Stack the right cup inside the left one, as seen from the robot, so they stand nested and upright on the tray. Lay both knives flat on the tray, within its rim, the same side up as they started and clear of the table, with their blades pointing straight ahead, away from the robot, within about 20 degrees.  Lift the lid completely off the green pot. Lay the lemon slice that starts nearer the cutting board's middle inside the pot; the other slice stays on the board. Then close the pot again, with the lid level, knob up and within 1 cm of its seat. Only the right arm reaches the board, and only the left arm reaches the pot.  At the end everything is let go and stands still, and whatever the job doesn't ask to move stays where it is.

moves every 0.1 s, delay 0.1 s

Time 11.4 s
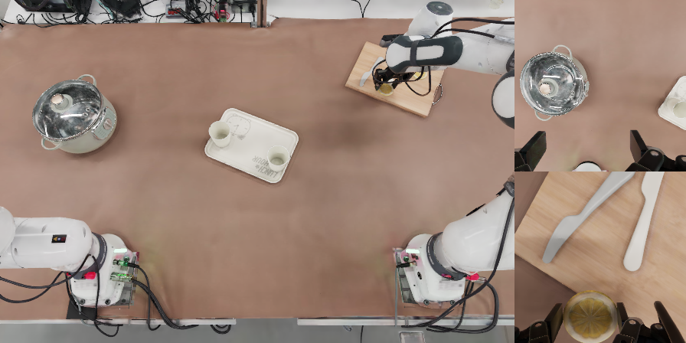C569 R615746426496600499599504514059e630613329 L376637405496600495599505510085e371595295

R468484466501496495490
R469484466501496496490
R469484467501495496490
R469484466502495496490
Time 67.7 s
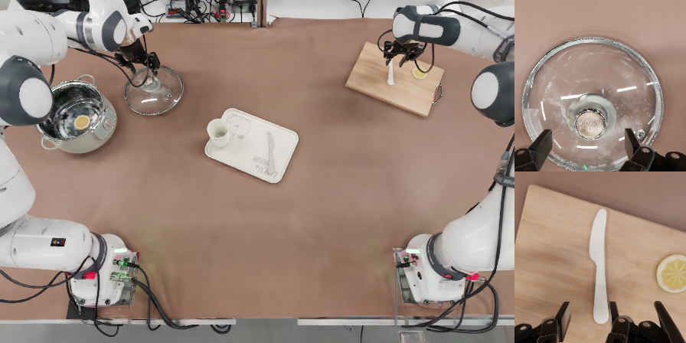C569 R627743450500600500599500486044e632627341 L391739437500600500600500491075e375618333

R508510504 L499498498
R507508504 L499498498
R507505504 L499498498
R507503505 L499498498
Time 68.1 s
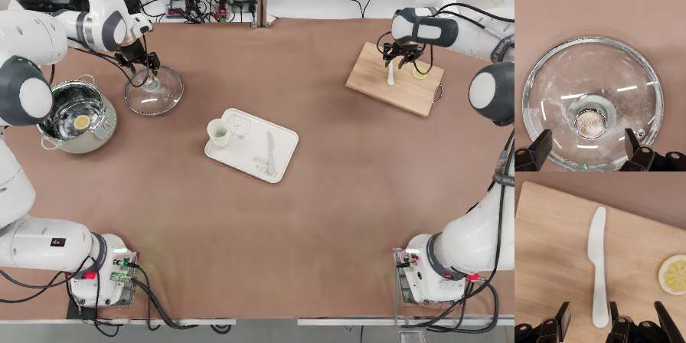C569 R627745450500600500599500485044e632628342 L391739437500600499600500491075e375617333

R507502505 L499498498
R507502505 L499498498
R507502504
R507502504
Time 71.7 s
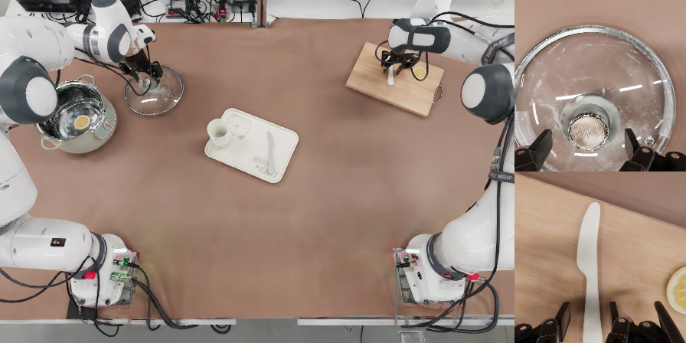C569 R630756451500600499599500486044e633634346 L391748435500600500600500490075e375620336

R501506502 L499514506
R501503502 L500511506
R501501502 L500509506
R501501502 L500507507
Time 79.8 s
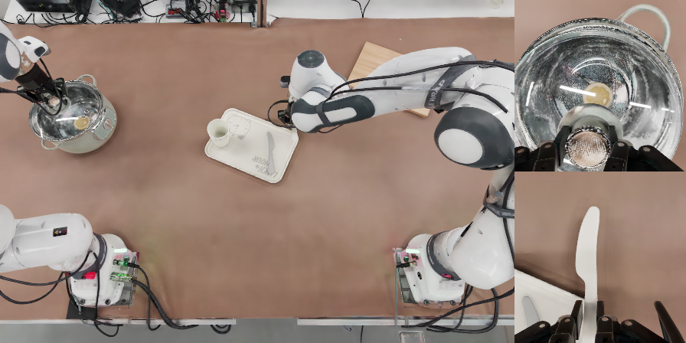C569 R529752387498600498600502503017e599617321 L331720393497600496596504527042e363595297

R469488474502500497490 L501498511504501497490
R469490474502500497490 L501498511504501497490
R468492474501500497490 L501498511504502497490
R468494475501499497490 L501498511504502497490
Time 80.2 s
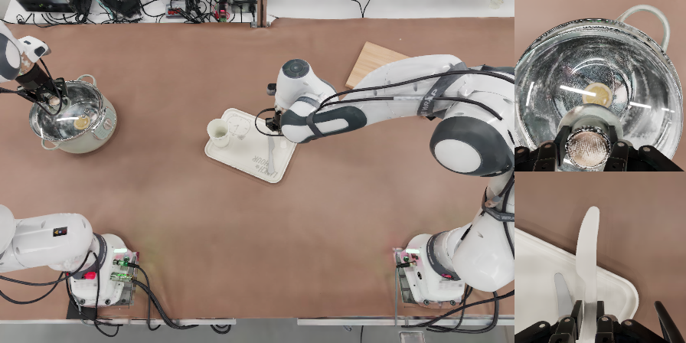C569 R518750380497600499600503505017e595617319 L331720393498600497596503527042e363595297

R467495476501499496490 L500498509503501498490
R467495476501500496490 L499499508
R466495476501500496490 L499499507
R467497477502500497490 L499499507
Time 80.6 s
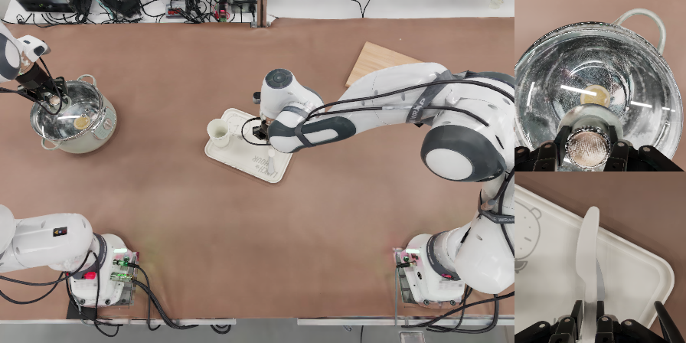C569 R507751372497600499600503507017e591619317 L331720394498600498596502527042e363595297

R470499480502500497490 L500499507
R479499485502501497490 L500499507
R488505491501501496490 L500499507
R495508496502501496490 L500499507
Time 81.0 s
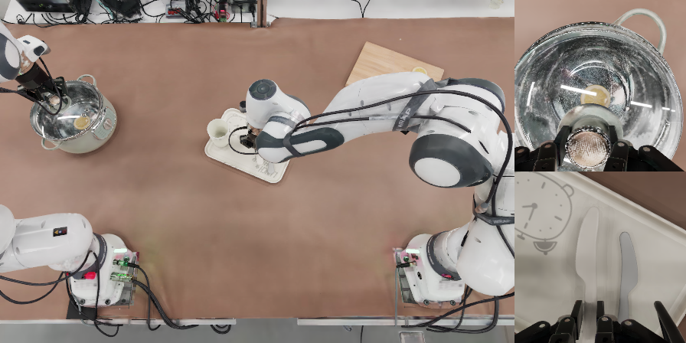C569 R497752365497600499600503509017e586622316 L331720394498600498596502527042e363596297

R499509499502501496490 L500499507
R500507500502502497490 L500499506
R499504500502502497490 L500499505
R499502501503502498490 L500499504
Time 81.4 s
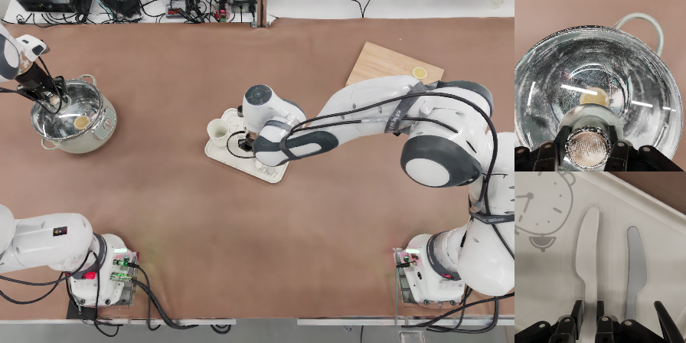C569 R496757364498600498600502509017e584625317 L331720395499600499596501527042e363596297

R499501501503502498490 L500499503
R499500501503501498490 L500499503
R499500502503501499490 L500499503
R500501502503501499490 L500499503
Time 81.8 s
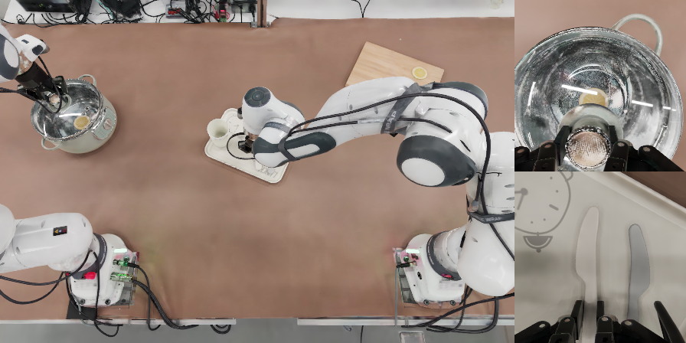C569 R496760364499600497600501509017e583627318 L331720395500600500596500527042e363596297

R500500502503501499490 L499500502
R500499502503501499490
R500498502503501498490
R500498502503501498490
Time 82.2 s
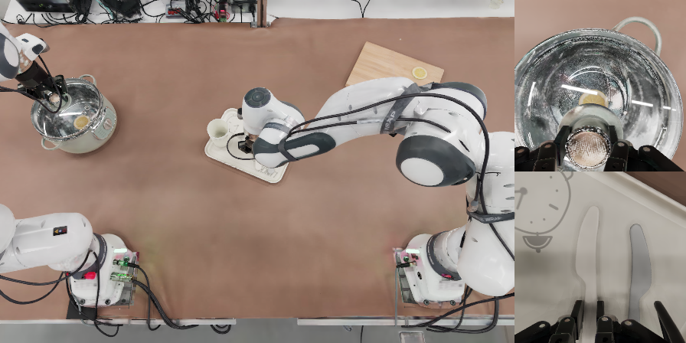C569 R496760364499600497600502509017e583627318 L331720396500600500596500526042e363596297

R500498502503501498490
R500498502503501498490
R500498502503501498490
R500498502503501498490
R500500502503501498490 L501501499
R499501502503501498490 L501502499
R500501502503501498514 L501504499
R499501502503501498510 L501506499
R499501502503501499510 L500505500500501500533
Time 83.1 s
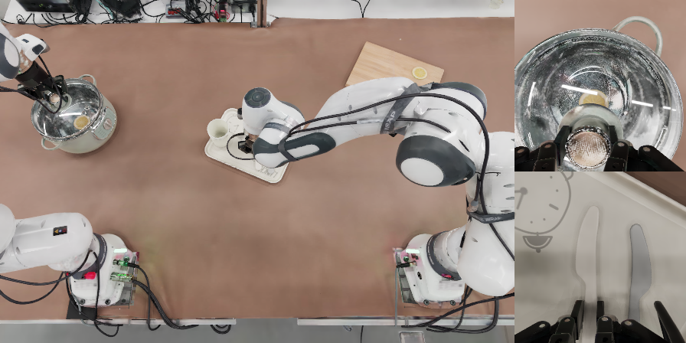C569 R496760364499600498600502509020e583627318 L331720396500600500596500526042e363596298

R500500502503502498500 L500504500500501500533
R502500502503502498500 L500502500500500500533
R502499501503502498500 L500502500500500500526
R502499501503502498500 L501504498500500500514
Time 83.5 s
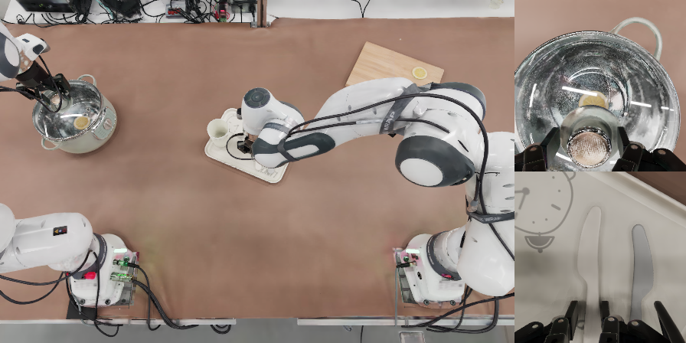C569 R496760364499600498600502509027e583628318 L331720397500600500597500526067e363596298

R502498501502502498500 L502506495
R502498501 L502506495
R502498501 L502506495
R502498501 L502506495
R502498501 L502506495
R502498501 L502506495
R502498501 L502506495
R502498501 L502506495
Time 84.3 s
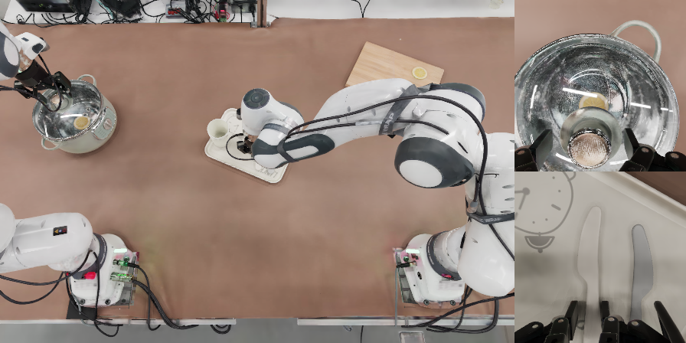C569 R496760364499600498600501509027e582628317 L331720397500600500597500526074e363596298

R502493501 L501505496
R502487501 L500503498
R502472501 L500497500
R502457501 L500492500
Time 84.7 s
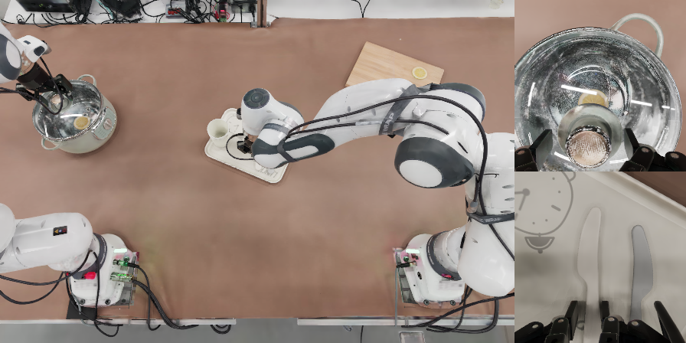C569 R496760365499600499600501509027e582627317 L331721396500600499597500526074e363596298

R504455499 L500491501
R508442495 L500477501
R511433491 L500464501
R515425487 L501449497
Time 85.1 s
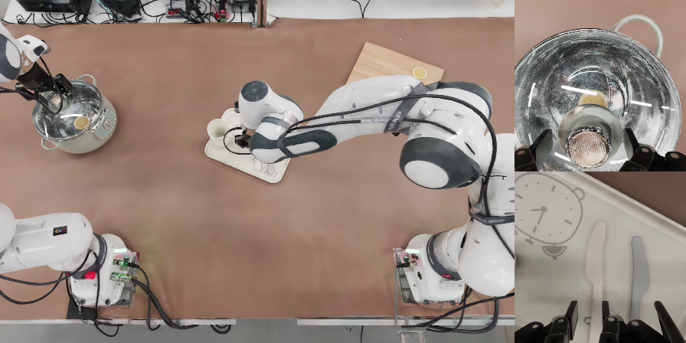C569 R494752367498600500600502509027e584624316 L331720396500600500597500526074e363596297

R519421483 L502439493
R525424479499501498540 L503438486499500500511
R531429477499501498540 L504442481499500501511
R532444477499500498540 L503455481499500501511
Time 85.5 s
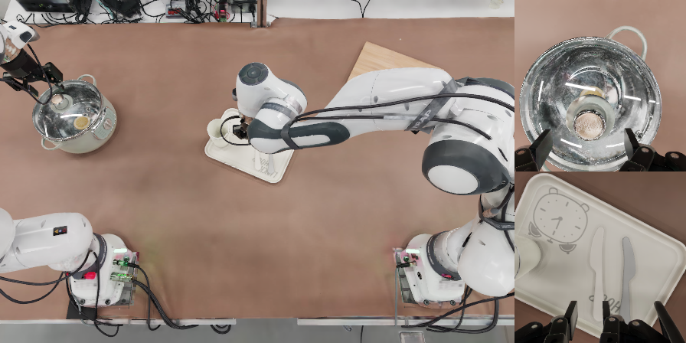C569 R495733366499600501600501508034e589616311 L332706396501600500597499526079e364594291

R530456479499500498540 L501467483
R526471482499500498533 L499480487
R521482485499500498521 L498489490
R518487487499500498510 L497493491498499502500
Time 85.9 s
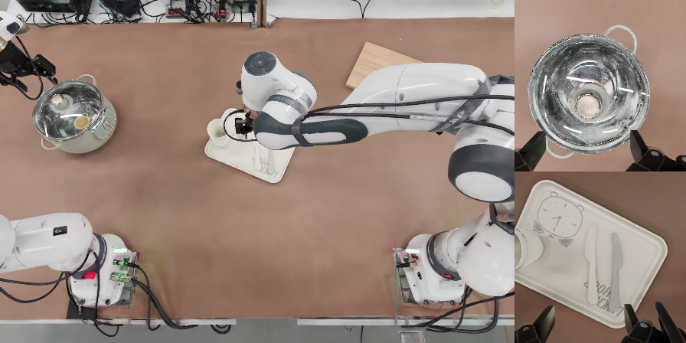C569 R498723364499600501600501507080e594610307 L333698393502600501597498525085e365593285

R516489488 L497494492498499502500
R514488488 L497494493499499503500
R514487489 L497494494499499503500
R513487489 L497494494499499503500
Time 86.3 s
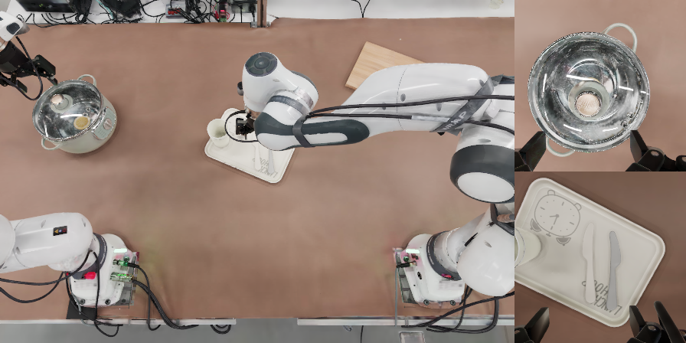C569 R499723363499600501600501507084e595610307 L333698393502600500597498525085e365593285

R514487489 L497494494499499503500
R514487489 L496494494499499503500
R514487489 L496494494499499503500
R513486489 L497494494
R513486489 L498495494
R512486490 L498496495
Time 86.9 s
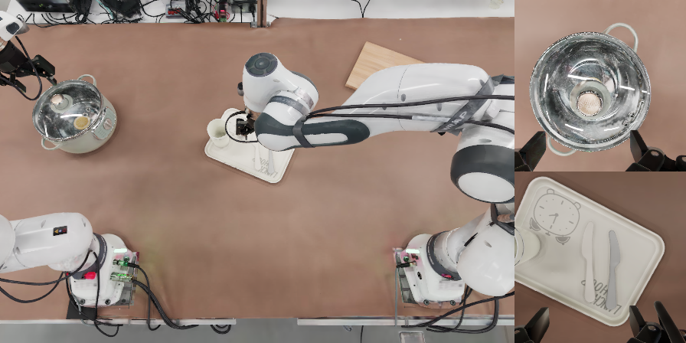C569 R500723363499600501600501508084e595609306 L333697392501600500597499525085e366593284

R512487492 L498496495
R511488493 L498496495
R509490494 L498496495
R508492495 L498496495
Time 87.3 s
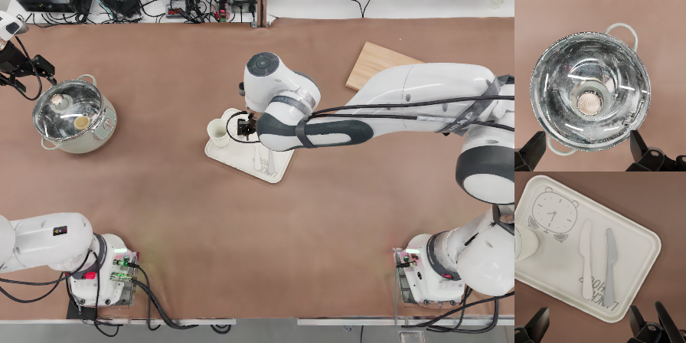C569 R501722362500600500600500508084e596608306 L333697392501600500597499525085e366593284

R506493495 L499497496
R506494495 L500498497
R505493496 L500499498
R505493496
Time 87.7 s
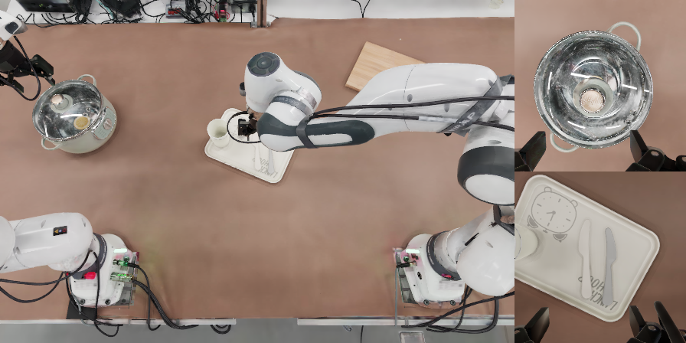C569 R501722361500600500600500508084e596608305 L332696391500600500597500526085e366593283

R505493496
R505493496
R505493496
R505494496
R504495497
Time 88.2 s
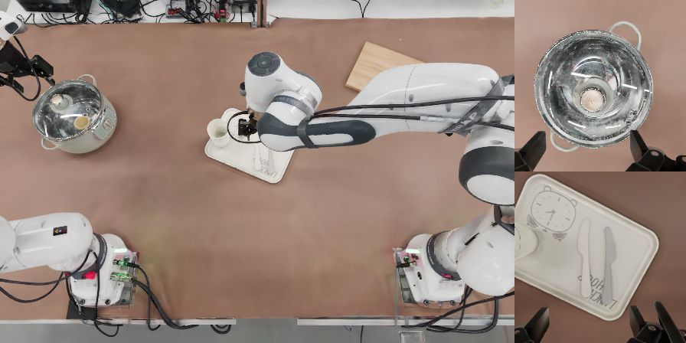C569 R502721361500600500600500508084e597608305 L332696391499600500597501526085e366593283

R503497498
hold
hold
hold
